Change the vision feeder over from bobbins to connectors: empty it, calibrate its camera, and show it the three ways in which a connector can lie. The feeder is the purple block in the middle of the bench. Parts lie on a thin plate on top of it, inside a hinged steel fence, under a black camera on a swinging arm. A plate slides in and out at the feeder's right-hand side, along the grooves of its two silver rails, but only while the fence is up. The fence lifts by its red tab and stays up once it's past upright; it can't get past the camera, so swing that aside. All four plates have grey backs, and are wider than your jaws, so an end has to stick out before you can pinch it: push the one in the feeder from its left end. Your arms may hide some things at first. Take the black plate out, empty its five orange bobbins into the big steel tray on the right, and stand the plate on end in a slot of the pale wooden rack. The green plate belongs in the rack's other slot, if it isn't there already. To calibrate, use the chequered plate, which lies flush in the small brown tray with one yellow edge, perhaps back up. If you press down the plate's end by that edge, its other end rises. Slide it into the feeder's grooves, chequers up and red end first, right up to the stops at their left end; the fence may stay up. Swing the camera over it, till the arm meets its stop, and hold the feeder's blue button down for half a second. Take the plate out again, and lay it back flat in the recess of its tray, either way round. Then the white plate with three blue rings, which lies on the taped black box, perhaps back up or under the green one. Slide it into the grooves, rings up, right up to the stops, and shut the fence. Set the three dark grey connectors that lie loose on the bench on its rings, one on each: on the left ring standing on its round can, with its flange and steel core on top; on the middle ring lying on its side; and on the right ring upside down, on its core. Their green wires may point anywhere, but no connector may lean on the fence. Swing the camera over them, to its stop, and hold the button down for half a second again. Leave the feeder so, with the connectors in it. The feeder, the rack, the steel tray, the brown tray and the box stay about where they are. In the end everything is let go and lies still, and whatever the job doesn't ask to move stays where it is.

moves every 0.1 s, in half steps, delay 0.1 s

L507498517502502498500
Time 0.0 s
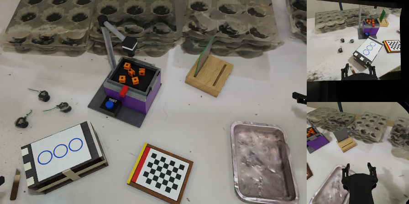C560 R608638339468558575591497541072e613644226 L398644283532559574593497462073e407634169

L514496531502504496500
L533494567507510492500e453494537
Re517482483 L547492596511516491500e439496560
Re522478480 L560494609511518491500
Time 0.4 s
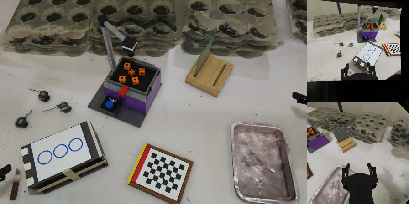C560 R608638339468557575591498541072e613644225 L402643293537555575591496458073e403634174

R504506496 L568492613513516489500
R500504498 L578492610513514487500
L582494606513512487500
R482502505502494496500e515482491 L591494601515508487493
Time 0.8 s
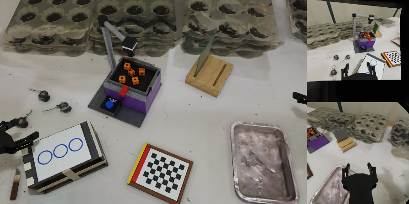C560 R608638339468558575591498541072e616641223 L417642318550543575585493448073e392637192

R463504509503486492500e519478493 L595494597515506487493
R425510510503474482500 L604492590515502489479
R389506516508464479500 L606490586517496491483
R367502512512460479500 L619486575517490491489
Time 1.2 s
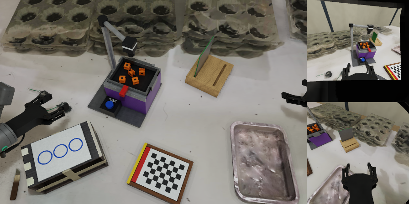C560 R594639341461558571582487555072e618638224 L436641337551531580585493449052e393644208

R363502508512460479500 L625484569517486491500
R360500500514462479500e504490532 L630476562521482492500
R360498496515464481500 L630472558521476493500
R358500490515466483474 L635466550520470497500
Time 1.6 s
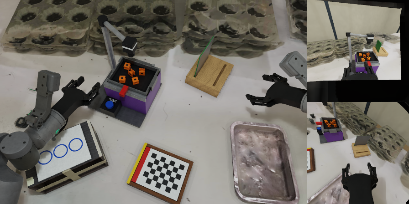C560 R567640342452558565562471572072e618637231 L457638351537518591593496464050e407656223

R358500490517466485474 L635460546522466500500
R355500487521466488470 L617466543518474499500
R355502485523468490484 L595478543512480499500
R355508485525470492491 L552490554506488500494
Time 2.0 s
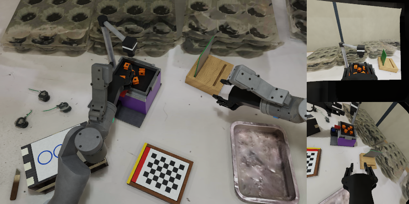C560 R539640340443555562542454579036e614639238 L477632361514506599599500486050e427665237

R355510485527470492500 L534500561500498500494
R355518487531470492500 L508502555500498500493
R356522491536472495500 L507500541
R360536496542472497500 L493500514500504500491
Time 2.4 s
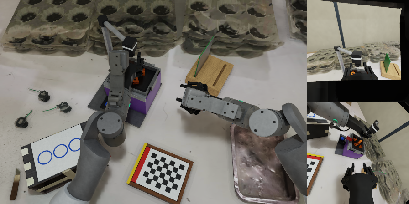C560 R511643339434543562523434571035e606645244 L482632371513505599599500487042e433664244

R364546500546474497500 L477500492500506500493
R375560509548478498500 L438498471500510500490
R385566514552478500500 L417500460500514500493
R412558520536486499500 L386500469500514502495
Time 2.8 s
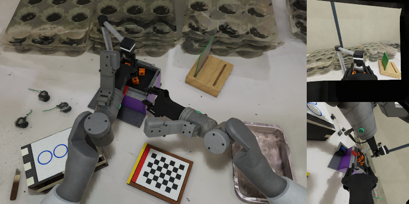C560 R486651342424519563513410543035e595652247 L475632366524506597597499476032e425662240

R434546521520492499500 L371500482502514502500
R445516532512496501500 L367498504502512502500
R449514534 L374502519500514502500
R460504531 L379502539500514502500
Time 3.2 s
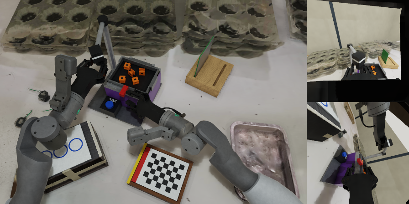C560 R475658348423514562511407535035e586654252 L453631365537505593593499463030e409657233

R466502524 L384502554500514502500
R483482515492502505500 L405498563500514502500
R493462508485502513500 L421498568500512502500
R507422519470506528500 L450498552500508500500
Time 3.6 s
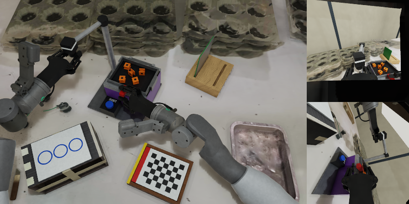C560 R471656351422515561515410541035e580655256 L436632376548505587587500452030e401649238

R512394531455508537500e463506511 L467498536
R522374554453512543500 L480498501500502500509
R531376570453514545500 L480498474500500500509
R540398587451514542500 L492518451492496501509
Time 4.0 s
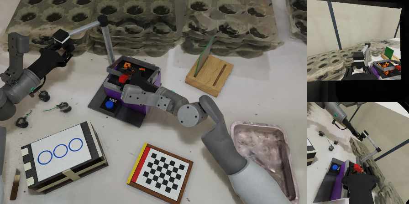C560 R474637359422516560540438567035e572653260 L430631378550505587587500450037e400647241

R543410597451512542500 L506538440484494503500
R548432610451512542500 L551564462473490506490
R552448616449512542500 L585580490465484507489
R550474610451512538500 L621572517459486513462
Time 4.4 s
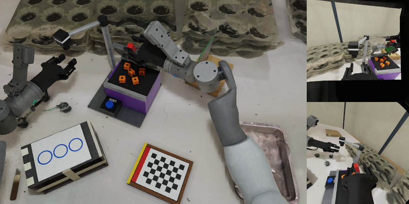C560 R482624379422515560558481579035e564646270 L437644371540524588591495460031e402649239

R547488602455512537500e484436555 L626552537458486521468
R531498572468508526500e499450540 L613532542466500522481
R525504548483504513500 L598538537470512520500
R525500510492502505500 L554534526481510515500
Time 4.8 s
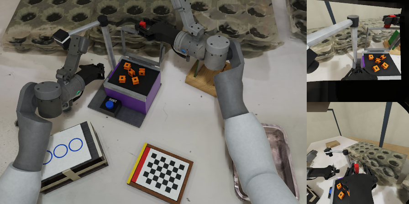C560 R489623393422514561563511577035e561638277 L458656378532553579593498463000e414650254

R533494486 L539522515489510509500
R552480452511500493500 L514514507494504506500
R565472429521500484500 L506504502
R550474421537502467500e584540452 Le486488501
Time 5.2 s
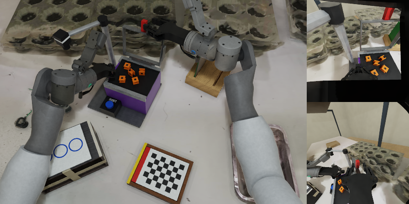C560 R499619386423514562563504577035e568641274 L463659380533558575592500460000e416646261

R526478424549502456500e582526454 Le482486501
R514504425554502452500 L494500502
R513526429554504452500
R511558435552504450491
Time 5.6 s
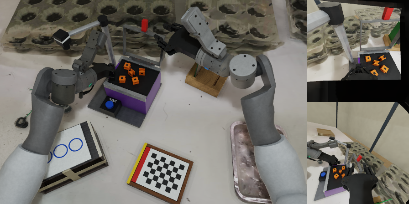C560 R504618372431513571559455567035e583647263 L463659380532558575592500460000e414645261

R509572438550504452491
R508596442548504451494
R506608444548504449500 Le484488501
R504624446548502449500 Le482486501
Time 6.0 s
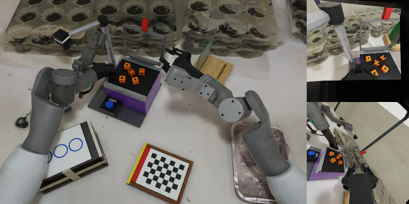C560 R507633362438508578538416539026e595650250 L463659379533558575592499460000e413645261

R502630448548500451500 L496502502
R501628456541500455500
R501618462535500458500
R500584474524500472500
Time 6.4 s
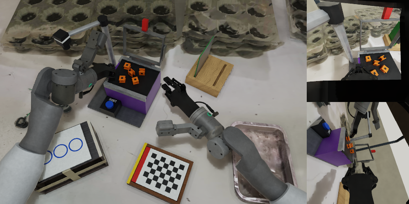C560 R507655353440500580508400506026e601651241 L463659380533558575592500460000e411643261

R499558482513500483500e495510484 Le486488501
R500524494507500492500 Le486488501
R498510498 L496500500
L500500500
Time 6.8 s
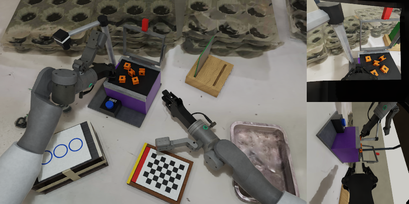C560 R507662351440500580500400500026e601652239 L463659380533558575592500460000e410642261

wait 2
L500506500
L500512500
L500518500
L500520500
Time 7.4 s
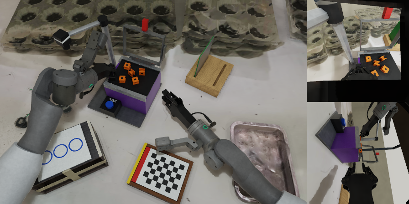C560 R507662351440500580500400500026e601652239 L463660380533558575592500460000e410642261

L510512495
L523506488e498500498
R495498508 L537504483e502504498
R489496515 L540504481
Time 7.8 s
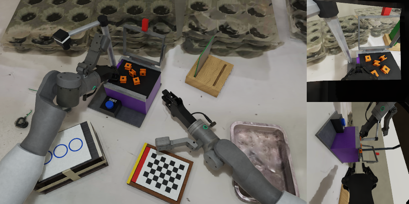C560 R507662352440500580500400500026e600652240 L466661379532558575592501461000e411643261

R480494525 L540504481
R476494528 L533504482
R478496524 L519504489
R485496519 L508504495
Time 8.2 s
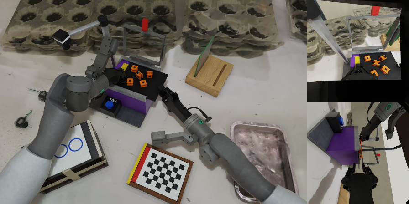C560 R503661357441500580500400500026e596653243 L472661376532558575592501460000e412644261

R491498509500500498474 L502504496e488490499
R496500504500500498474 L502504496e488490499
R498500500500500500485 L500504498
L500504498
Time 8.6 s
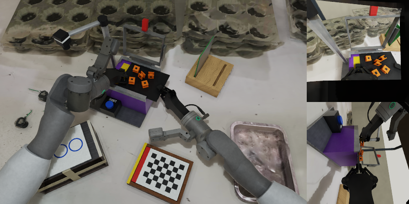C560 R502661358441500580500400500004e595653244 L472661376533558575592500460000e412643261

L500504498
L500504498
L500504498
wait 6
R515500493 L496488494
R531500486 L495476488
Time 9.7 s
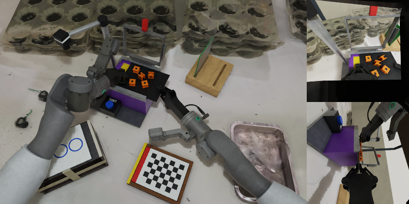C560 R503661358441500580500400500004e597653243 L472661375532558574592500460000e411643260

R564500475 L480452474504502498500
R587500466 L467430463506504496500
R599500463 L438440447510508495500e414466443
R601500461 L423456434513514493500e390450412
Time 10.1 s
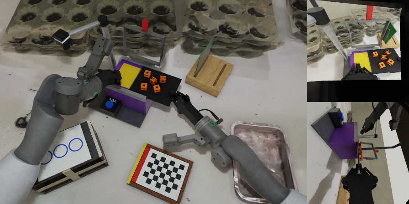C560 R517661352440500580501400500004e606648236 L467652367538556574590499455000e403640254

R593500465 L413476435510512499500
R585500468 L430478443510510497500
R579500466 L453480462508508497500
R579504462498502496497 L468486478504504498500
